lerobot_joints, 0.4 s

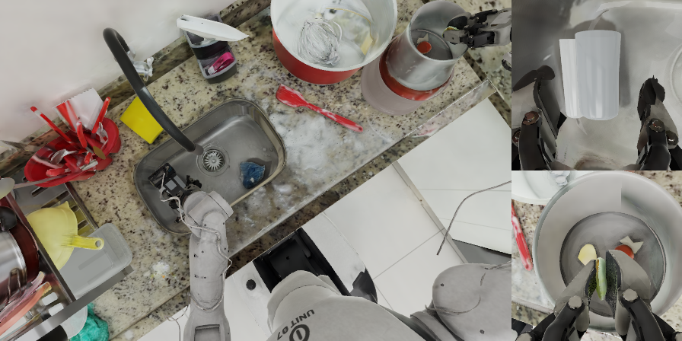R joints -43 12 50 -71 23 -39 62, 393 -614 380, 58 29 -76, 24 -95 -18, 7. L joints 63 -90 -55 -83 103 41 -78, 489 135 99, 53 30 -79, 17 -96 -24, 71. Camera 355 -72 937, 5 -3 -100, -56 -83 0
{"right_j1.pos": -42.8, "right_j2.pos": 11.8, "right_j3.pos": 49.9, "right_j4.pos": -70.7, "right_j5.pos": 22.6, "right_j6.pos": -39.1, "right_j7.pos": 62.0, "right_grip.pos": 6, "left_j1.pos": 62.9, "left_j2.pos": -89.9, "left_j3.pos": -54.6, "left_j4.pos": -83.1, "left_j5.pos": 102.8, "left_j6.pos": 40.7, "left_j7.pos": -77.8, "left_grip.pos": 59}

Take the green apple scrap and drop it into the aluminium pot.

{"right_j1.pos": -42.8, "right_j2.pos": 11.8, "right_j3.pos": 49.9, "right_j4.pos": -70.7, "right_j5.pos": 22.6, "right_j6.pos": -39.1, "right_j7.pos": 62.0, "right_grip.pos": 34, "left_j1.pos": 62.7, "left_j2.pos": -90.7, "left_j3.pos": -55.6, "left_j4.pos": -80.1, "left_j5.pos": 101.5, "left_j6.pos": 40.3, "left_j7.pos": -78.3, "left_grip.pos": 53}
